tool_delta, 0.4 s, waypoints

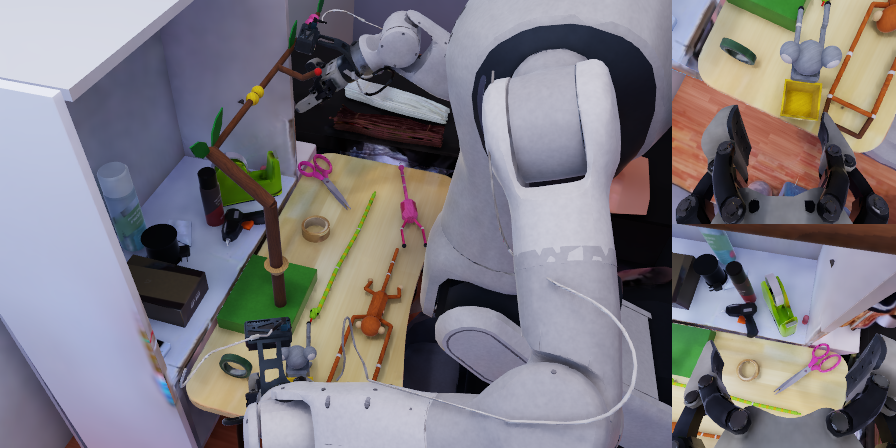R -77 679 1117, -82 56 12, 14 -1 99, 126. L -91 850 522, -13 71 69, 99 2 17, 72. Camera 957, 0 69 73, 100 0 0

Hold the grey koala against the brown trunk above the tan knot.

L484512510491499507499
